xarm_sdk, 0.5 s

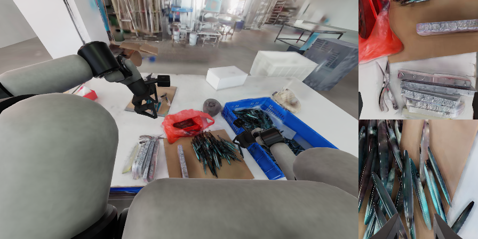R 454 -284 107, 40 24 -89, 56 -83 2, 28. L 429 149 356, 4 -42 -91, -100 -10 0, 89. Base. Camera 65 62 676, 69 -2 -72, 1 -100 4
right.set_servo_cartesian([454.1, -283.5, 107.4, 178.5, -27.6, 34.5])
right.set_gripper_position(262)
left.set_servo_cartesian([428.8, 149.4, 356.3, -179.9, -24.9, -84.4])
left.set_gripper_position(840)
base.move(0.0, 0.0, 0.0)

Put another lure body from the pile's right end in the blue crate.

right.set_servo_cartesian([463.3, -266.6, 62.4, 181.1, -29.4, 35.6])
right.set_gripper_position(270)
left.set_servo_cartesian([428.7, 149.5, 356.1, -180.0, -24.9, -84.4])
left.set_gripper_position(846)
base.move(0.0, 0.1, 0.0)
